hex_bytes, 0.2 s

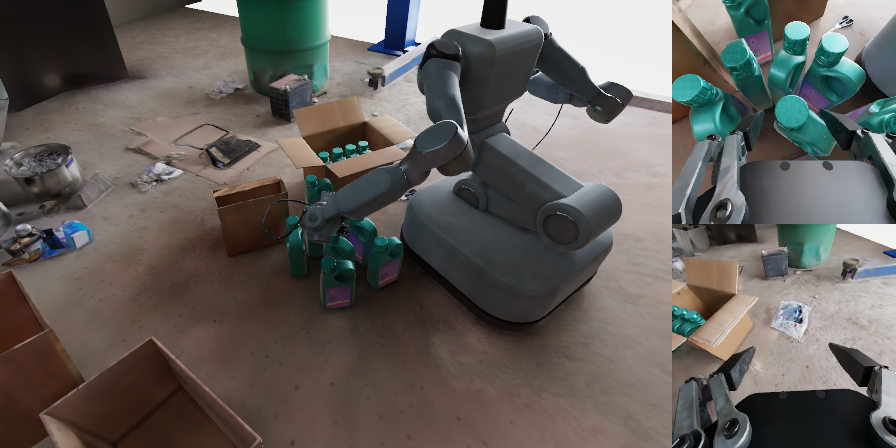R 567 744 1643, -62 59 51, 64 1 77, 101. L -10 880 908, 9 77 63, 99 0 -14, 76. Camera 1105, 0 68 73, 100 0 0

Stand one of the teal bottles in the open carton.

8008008008008008000007E180588A7F27FD80AA3F
